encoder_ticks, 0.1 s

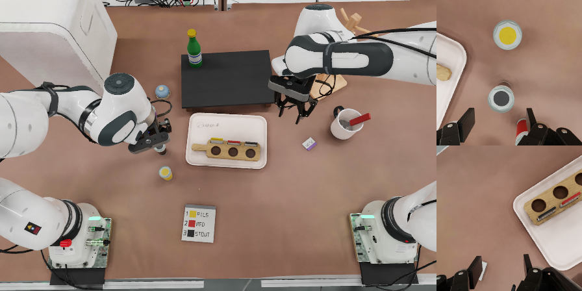R joints 38 7 -3 -126 18 114 -119, 330 -206 168, -40 7 -91, 53 83 -16, 58. L joints -27 -11 -19 -159 -8 149 121, 275 259 116, -1 1 -100, -36 93 1, 68. Camera -96 26 1037, 35 1 -94, -1 -100 -2
2478,2130,2018,619,2257,3342,690,58,1743,1926,1834,237,1953,3739,3430,68

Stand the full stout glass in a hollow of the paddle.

2476,1966,2009,477,2206,3397,784,58,1739,1940,1833,235,1952,3758,3433,68
